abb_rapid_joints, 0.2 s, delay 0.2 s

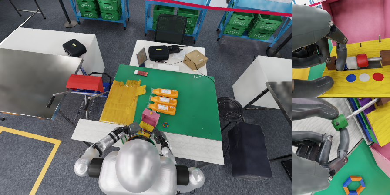R joints 4 3 21 -88 30 -1 21, 346 -104 56, 31 69 -65, 92 -38 3, 17, tips 21 109 110, 9 127 137, -4 97 79, -24 102 82, -45 98 76. L joints -28 12 -49 -71 -57 -9 -18, 376 47 59, 17 -37 -91, -37 83 -41, 14, tips 6 -110 109, -3 -124 139, -11 -95 78, -31 -98 78, -52 -94 71. Camera -85 -23 1341, 54 2 -84, 8 -100 3
T_ROB_R: MoveAbsJ [4.1,2.9,21.3,-88.2,30.4,-0.9,21.4], vmax, fine, tool0;
T_ROB_R: g_MoveTo 16.7;
T_ROB_R: Set_thumb [20.8,108.7,110.2];
T_ROB_R: Set_index [8.8,127.1,137.3];
T_ROB_R: Set_middle [-4.2,96.9,78.6];
T_ROB_R: Set_ring [-23.8,102.0,82.3];
T_ROB_R: Set_little [-45.2,98.5,75.7];
T_ROB_L: MoveAbsJ [-27.6,12.5,-49.1,-70.6,-57.4,-8.8,-17.9], vmax, fine, tool0;
T_ROB_L: g_MoveTo 13.6;
T_ROB_L: Set_thumb [6.1,-110.1,109.3];
T_ROB_L: Set_index [-3.2,-124.1,138.8];
T_ROB_L: Set_middle [-11.4,-95.3,77.7];
T_ROB_L: Set_ring [-30.9,-98.3,78.2];
T_ROB_L: Set_little [-51.6,-94.1,71.3];

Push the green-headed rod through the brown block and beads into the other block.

T_ROB_R: MoveAbsJ [4.2,2.7,21.4,-89.2,30.3,-0.6,22.2], vmax, fine, tool0;
T_ROB_R: g_MoveTo 0.0;
T_ROB_R: Set_index [8.8,127.3,137.4];
T_ROB_R: Set_ring [-23.8,102.0,82.2];
T_ROB_L: g_MoveTo 12.7;
T_ROB_L: Set_thumb [5.9,-110.0,109.6];
T_ROB_L: Set_index [-3.3,-124.2,138.9];
